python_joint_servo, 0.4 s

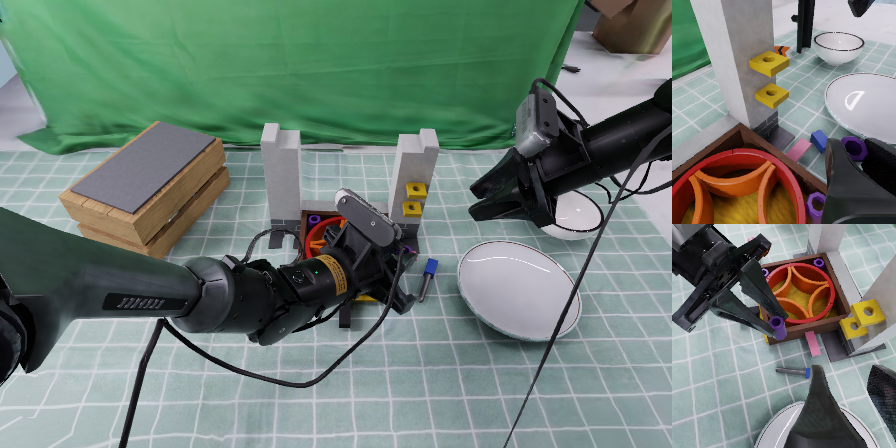R joints -4 104 -77 43 61 -95, 383 -162 174, 19 67 -72, 96 -26 0, 35. L joints -45 109 -51 13 -34 -6, 348 -67 104, 59 -71 -38, -77 -63 -2, 19. Camera 12 29 517, 69 -2 -73, 1 -100 3
right.servo_j([-0.075, 1.807, -1.350, 0.758, 1.070, -1.657])
right.gripper.move(0.035)
left.servo_j([-0.785, 1.909, -0.887, 0.224, -0.585, -0.111])
left.gripper.move(0.019)

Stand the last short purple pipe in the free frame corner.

right.gripper.move(0.036)
left.servo_j([-0.585, 2.089, -1.076, 0.376, -0.755, -0.220])
left.gripper.move(0.000)
